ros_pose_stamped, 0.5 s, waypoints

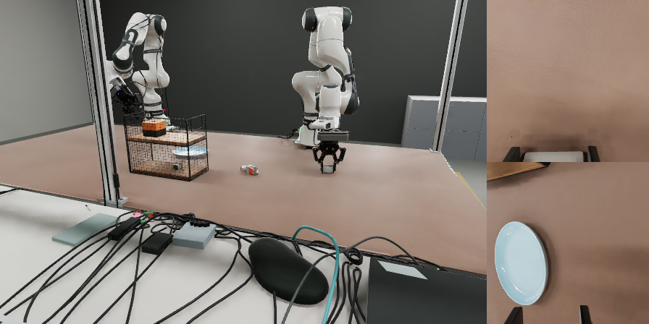R 379 -337 200, 2 65 -76, -2 -76 -65, 45. L 413 665 23, 8 4 -100, 34 -94 -1, 52. Camera 1808 819 468, -89 -35 -29, -36 93 0
right_pose: {position: {x: 0.3787, y: -0.3369, z: 0.1996}, orientation: {x: -0.938, y: 0.015, z: -0.006, w: 0.347}}
right_gripper: {position: 0.0447}
left_pose: {position: {x: 0.4127, y: 0.6647, z: 0.0227}, orientation: {x: -0.984, y: -0.171, z: -0.044, w: 0.011}}
left_gripper: {position: 0.0523}

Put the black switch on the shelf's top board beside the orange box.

right_gripper: {position: 0.0446}
left_pose: {position: {x: 0.4125, y: 0.6630, z: 0.0830}, orientation: {x: -0.984, y: -0.171, z: -0.044, w: 0.010}}
left_gripper: {position: 0.0125}
